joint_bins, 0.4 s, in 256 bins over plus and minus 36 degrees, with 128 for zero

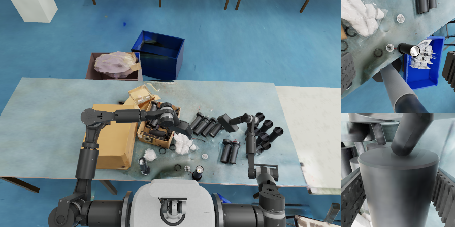R joints -57 69 88 -70 43 89 34, 674 -363 91, 27 39 -88, -53 -71 -47, 52. L joints -21 94 2 -82 -114 68 -54, 432 -65 400, -2 -37 -93, -50 -80 33, 80. Camera -99 28 1436, 55 -1 -84, 2 -100 3

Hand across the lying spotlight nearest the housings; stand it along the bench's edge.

123 166 154 89 126 177 181 35 128 128 128 128 128 128 128 255
